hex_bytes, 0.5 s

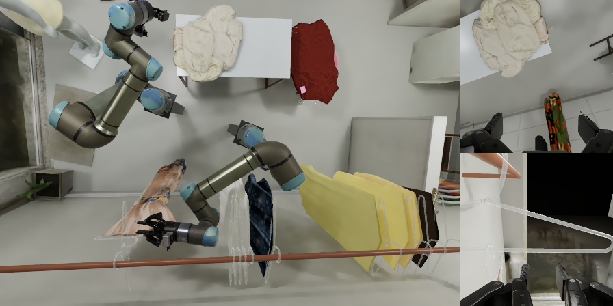R -278 961 -438, -96 26 5, 5 0 100, 35. L -213 1125 475, 20 86 47, -93 1 38, 88. Camera 1910, 9 99 -14, 100 -9 0

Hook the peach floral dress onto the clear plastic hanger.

8D09C28086B07FE8539A5800800800800800800000
